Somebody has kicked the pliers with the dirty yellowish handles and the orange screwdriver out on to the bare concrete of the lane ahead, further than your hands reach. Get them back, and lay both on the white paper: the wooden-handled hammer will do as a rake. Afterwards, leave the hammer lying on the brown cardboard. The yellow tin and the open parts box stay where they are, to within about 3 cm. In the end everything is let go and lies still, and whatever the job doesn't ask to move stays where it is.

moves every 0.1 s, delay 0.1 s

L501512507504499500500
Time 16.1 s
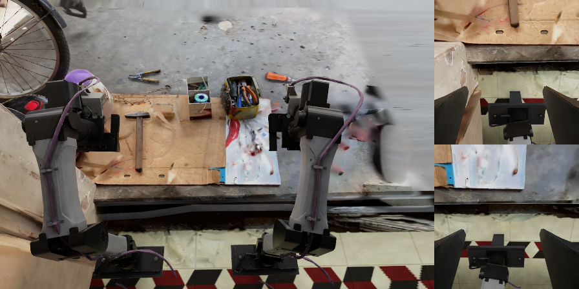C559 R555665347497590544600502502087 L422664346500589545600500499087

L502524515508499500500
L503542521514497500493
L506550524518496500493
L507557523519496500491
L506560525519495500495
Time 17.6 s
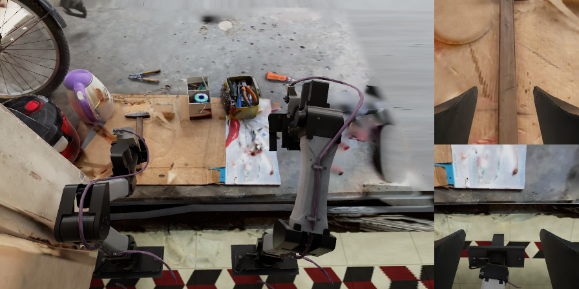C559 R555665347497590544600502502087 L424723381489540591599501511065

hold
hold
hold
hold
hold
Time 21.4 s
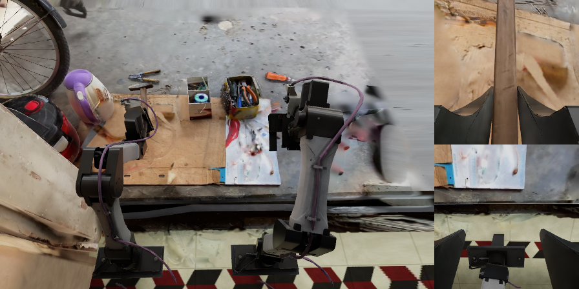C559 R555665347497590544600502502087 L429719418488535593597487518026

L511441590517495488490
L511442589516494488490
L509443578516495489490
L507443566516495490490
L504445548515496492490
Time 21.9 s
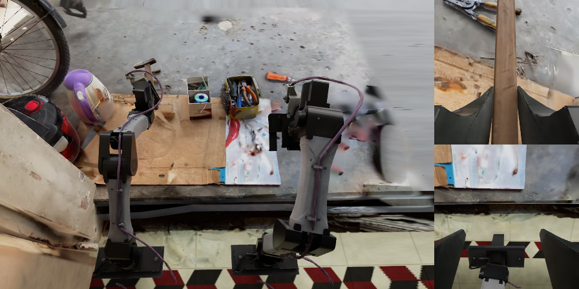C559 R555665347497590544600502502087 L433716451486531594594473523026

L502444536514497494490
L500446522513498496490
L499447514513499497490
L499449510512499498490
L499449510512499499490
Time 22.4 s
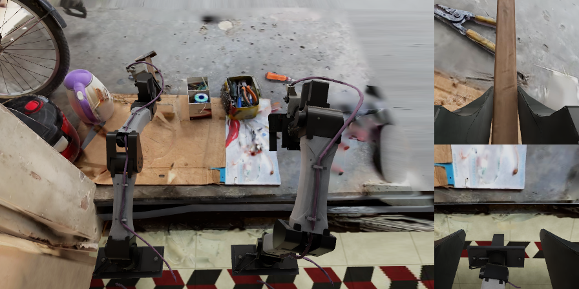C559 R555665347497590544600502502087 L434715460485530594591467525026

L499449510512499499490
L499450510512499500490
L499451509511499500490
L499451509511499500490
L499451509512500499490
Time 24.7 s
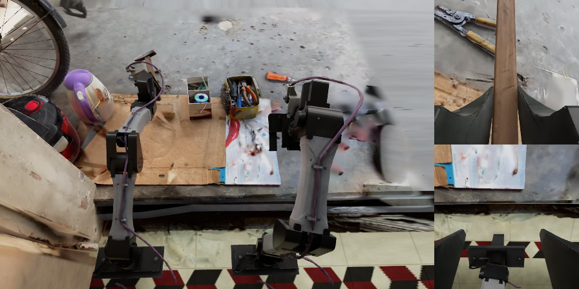C559 R555665347497590544600502502087 L434714460485530594591467525026

L498484514500499496490
L497492516498499495490
L497490515500500495490
L498484515505500496490
L497482508504500496490
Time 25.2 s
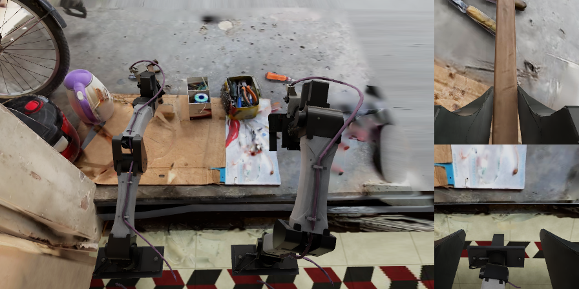C559 R555665347497590544600502502087 L435724462485543589590468531026

L497486503502500496490
L497483495500501496490
L498483488499501495490
L499482478497501495490
L499476473497500495490
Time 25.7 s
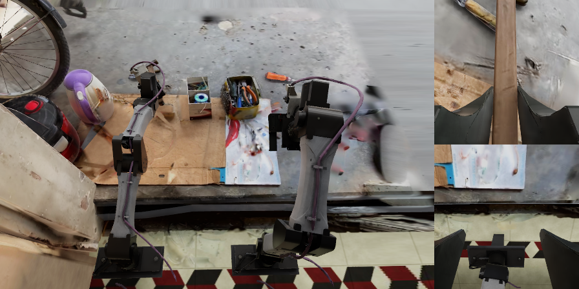C559 R555665347497590544600502502087 L435727461486545588589468531026

L499472469499500495490
L499471467500499496490
L501472462500500496490
L502472459500500496490
L502473454500500496490
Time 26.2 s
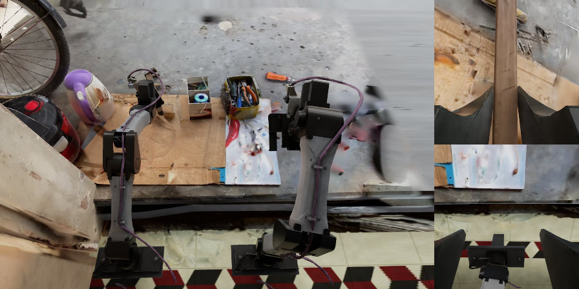C559 R555665347497590544600502502087 L435727446488551585589467533026

L504474451499500496490
L506475450500500496490
L508476449500501497490
L508478449500501497490
L508477450501501497490
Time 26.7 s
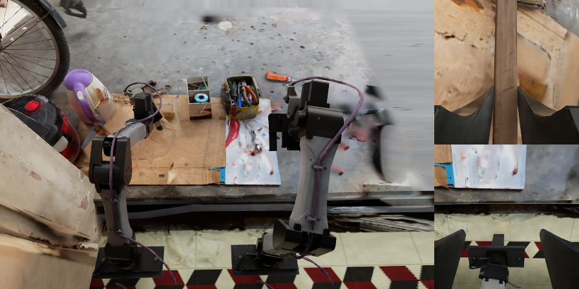C559 R555665347497590544600502502087 L437726424489557582588467535026

L508478451501500497490
L508479451501500497490
L507480451501500497490
L506481451501500497490
L506482451502500497490
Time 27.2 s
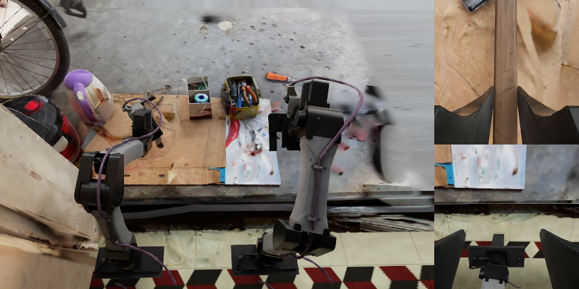C559 R555665347497590544600502502087 L440725402491561579588468535026

L506483451502500497490
L505485450501499497490
L505485451501499497490
L506484452501499497490
L505484453502499497490
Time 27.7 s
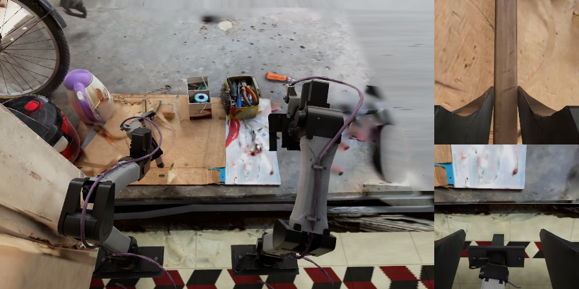C559 R555665347497590544600502502087 L443725379493564576588468535027

L504484456502498497490
L503484458502498497490
L501472478507498498490
L498461498512498499490
L497450514517497500490
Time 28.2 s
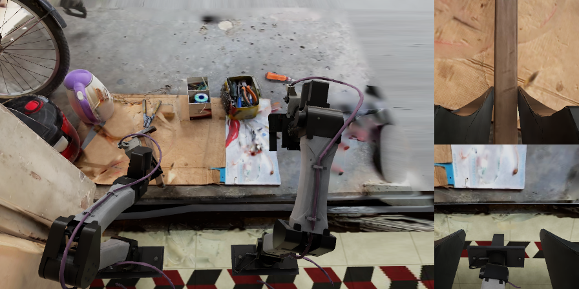C559 R555665347497590544600502502087 L446724360495567574588468536027

L495441520520498502490
L495440522521498503490
L495439523521499503490
L496443521518499503490
L497447519516499502490
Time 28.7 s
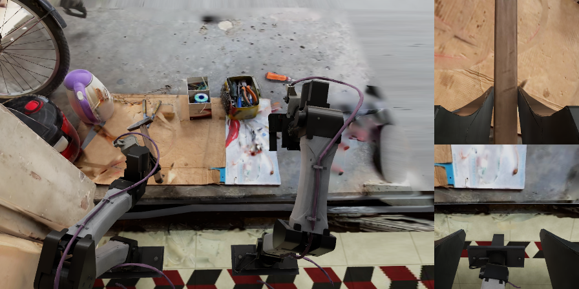C559 R555665347497590544600502502087 L445715362493558581588465533026

L498451519515499502490
L498454517514499501490
L499455517514499501490
L499455516514500500490
L499455516514500500490
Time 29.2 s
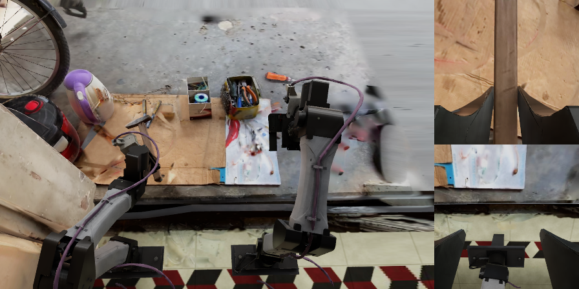C559 R555665347497590544600502502087 L444714363491557582588466533026

L500456516513500500490
L500457516513500500490
L500457516513499500490
L500457516513500500490
L500457516513500500490
L500457516513500500490
L500457516513499500490
L500457516513499500490
L499461514511499500490
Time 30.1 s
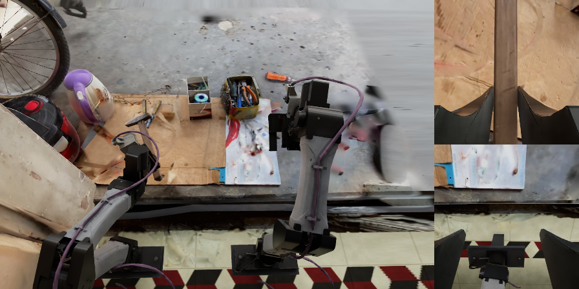C559 R555665347497590544600502502087 L444712364491554583588466531026

L499468511509500500490
L499472509508500500490
L499472509508500500490
L500472509508500500490
L500472509508500500490
L499472509508500500490
L499472509508500500490
L499472509508499499490
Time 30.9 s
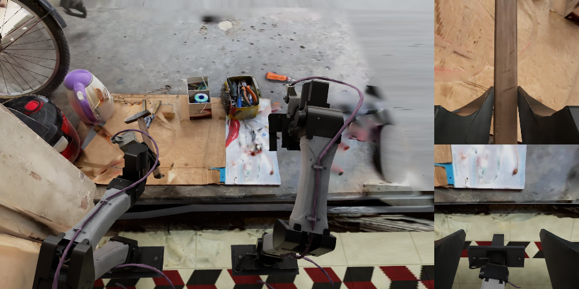C559 R555665347497590544600502502087 L444710364491553585589465531026

L500472509508499499490
L500472509508499499490
L499472509508499499490
L499472509508499499490
L513478510505499504490
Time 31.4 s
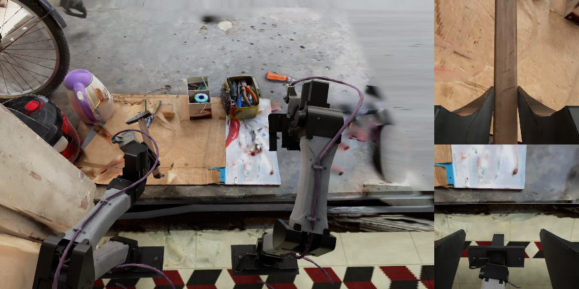C559 R555665347497590544600502502087 L444710364491553585589465531026

L527484511503500508490
L548495513498499515490
L557506514494497520490
L555513514494494521490
L547513516496492519490
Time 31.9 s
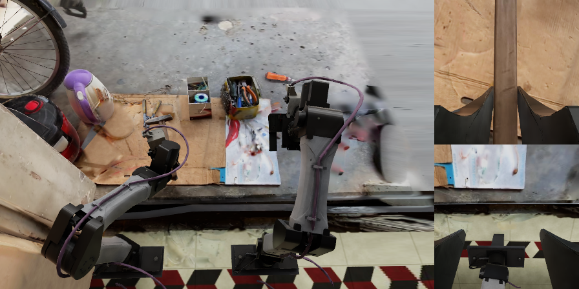C559 R555665347497590544600502502087 L463716365488561578596487525026

L526517517499490512490
L512522517501490505490
L500522513502491501490
L497519512503492500490
L495514509503494500490
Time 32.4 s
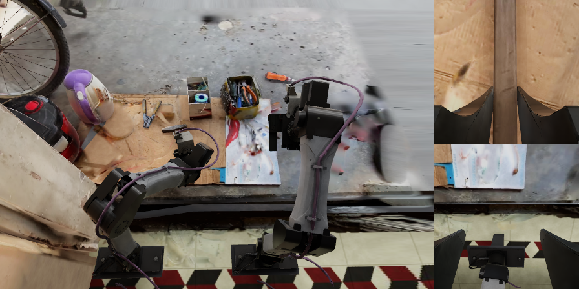C559 R555665347497590544600502502087 L475729367478567571596502528026

L494514505501495500490
L493513502500496501490
L492512500499497501490
L492511499498497501490
L491510498498497501490
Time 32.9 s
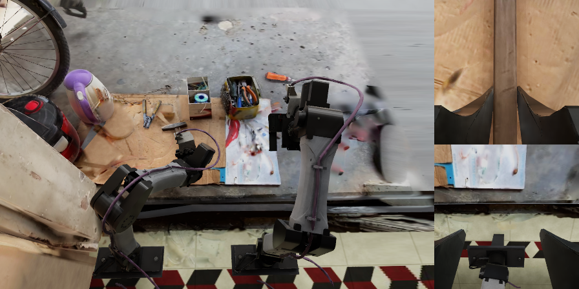C559 R555665347497590544600502502087 L476732370477564573595500530026

L491510498498498501490
L491510498498498501490
L491509497498498501490
L491509497497498502490
L491509497497498502490
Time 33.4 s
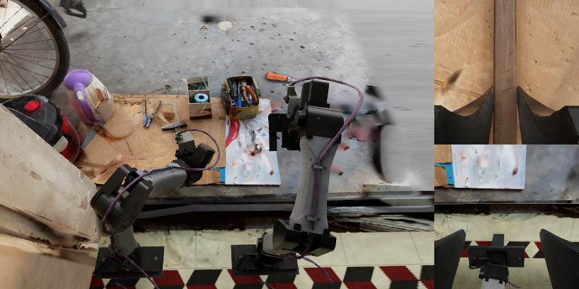C559 R555665347497590544600502502087 L476732370477564573595500530026

L491509497497498502490
L491509497497498502490
L491509497497498502490
L491509497497498502490
L492509498498498502490
L492508498498498501490
L492507498498498501490
L493506498498498501490
L493506498
L493506498
L493505498
L493505498
L493505498
L493504499
L493504499
L493504499
L493504498
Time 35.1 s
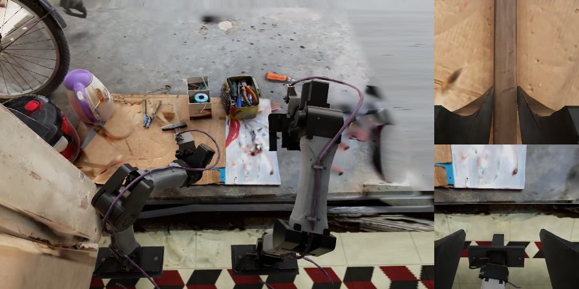C559 R555665347497590544600502502087 L476733370477565573595501530026

L493504499
L494504499
L495503499
L495503499
L495502499
L495502499500498500526
L495502499500498500526
L496502499500498501522
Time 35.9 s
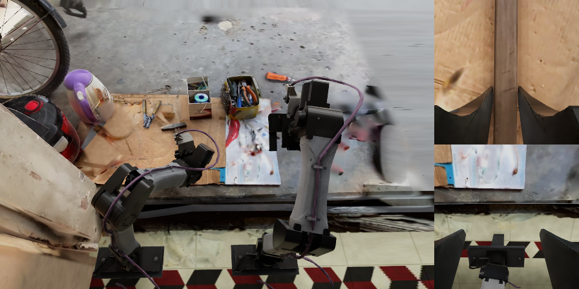C559 R555665347497590544600502502087 L475734370476565572595501531039

L500501498
L501501498
L502500499
L502500499
R488509504503499500500 L502484499
R476517508506498501500 L502467499
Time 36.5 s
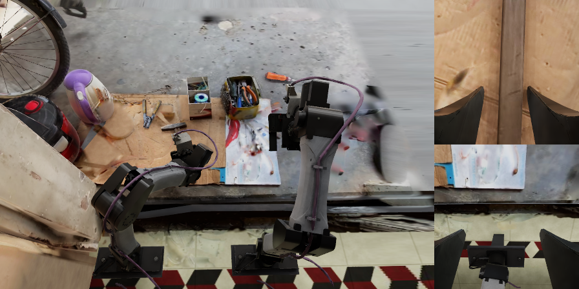C559 R555666348497589545600502502087 L473734370474566571594501533050

R457530510510496502495 L495452514500504500505
R445536510514496502495 L490440531501507496500
R440540509514497503493 L477445556500511495510
R441543509513499503500 L469457567497516495508
R443545511513501503494 L465473570493522497513
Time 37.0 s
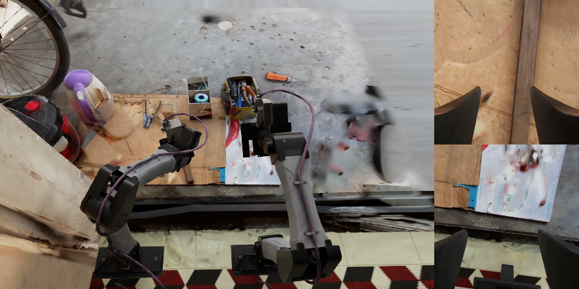C559 R534681355488579560599504516081 L463722379473569567594503535059

R445546511513501502500 L468484569490526498509
R447545512514501502494 L470491568489528499513
R449544513514501501500 L472488570490528497508
R449547514513501501494 L473487572493527497512
R449553514512501500500 L474489573496526496508
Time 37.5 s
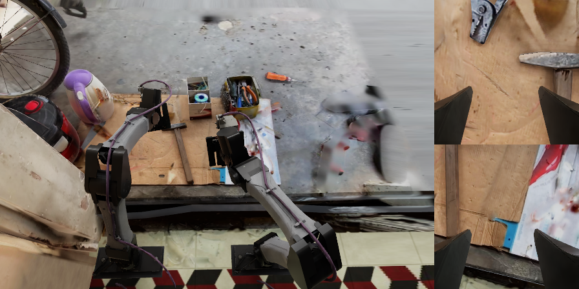C559 R505699362477561576596505526073 L439718406485581557598504520079

R450554514512501499494 L483502560499522497505
R451553513512500498495 L491515547502519497500
R459547512511500497495 L502516530503515498500
R467541509509500497500 L506511521503512498500
R480529506507501496500 L509499515504509499500
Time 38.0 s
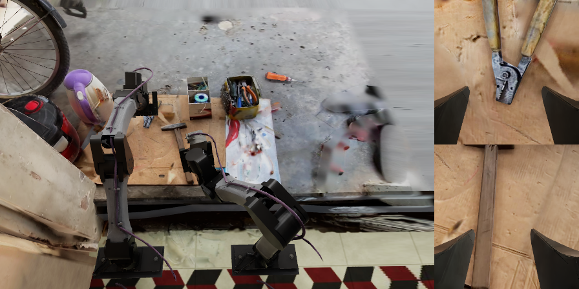C559 R480718369469543585595504532065 L427726424496585552600501505085

R488520504505501496500 L509490513505507499500
R496510502503502497500 L509487511505506499500
R499503502502502498500 L509488510505506499500
R500499501 L509490509504506499500
R499498501 L509491509504506499500
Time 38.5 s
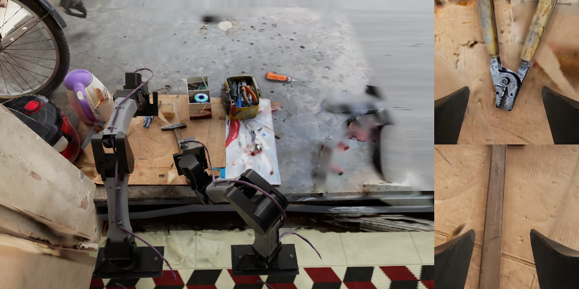C559 R476725370470540587595501532065 L427727425498585553600501503085

R499499501 L509491509504505499500
R499499501 L508491508504505499500
L508491508504505499500
L508491508504505499500
L508491508504505499500
L508491508504505499500
L508492507503505499500
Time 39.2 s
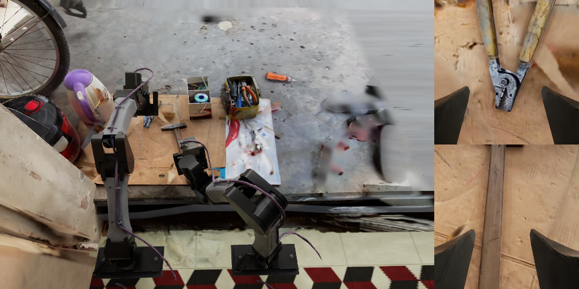C559 R476725371471539587595500532065 L428726426498585553600501502085

L506493506503504499500
L505497504502502500500
L504500501
L504501500
L504501500
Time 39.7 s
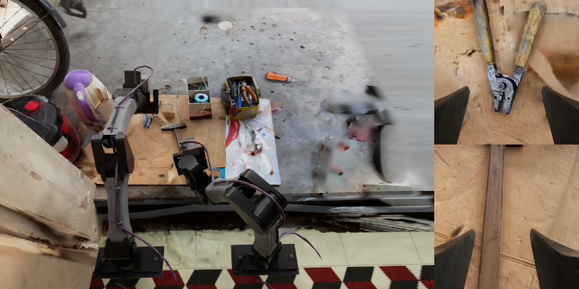C559 R476725371471539588595499531065 L428724428500583556600500499085

L504501499
R498499500 L504501499
L504502499
L504501499
R500498501 L504502499
R500498501 L504502499
L504502499
R500498501 L504502499
R500498501 L504501499
R495505500500501500500 L504509499499503500500
R491512498500502500500 L504517499499504500500
R489521498500502500493 L504527498499504500500
R491525499500503501493 L503539494496504500500
R496522501500503501491 L502537491495503500500
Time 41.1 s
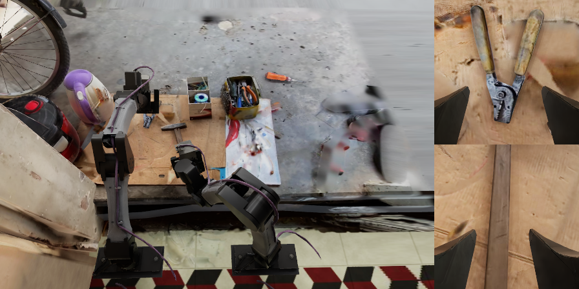C559 R473730369472539588595498532060 L429727430502581559600500497085

R498518501500503501494 L502532492496502500500
R499510501500502502494 L501525492496501500500
R500509500 L501521493496501500500
R501509499 L501517493496501500500
R501509499 L501515493496501500500
